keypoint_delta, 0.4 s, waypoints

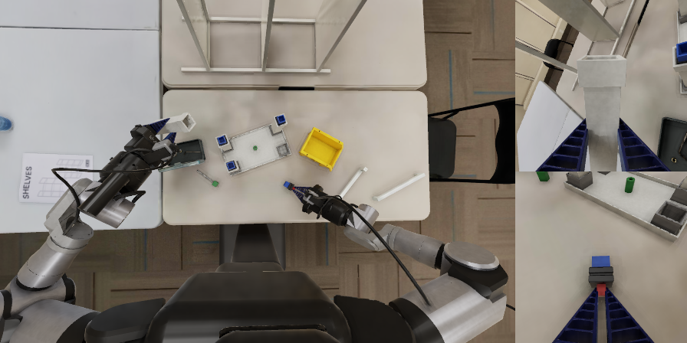R 195 830 -58, -68 63 38, 49 0 87, 11. L -240 595 155, 39 50 77, 39 66 -64, 34. Camera 849, 4 100 2, 100 -4 0

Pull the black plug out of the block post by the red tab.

R500499502489500484508499517 L500500500487476521513521478
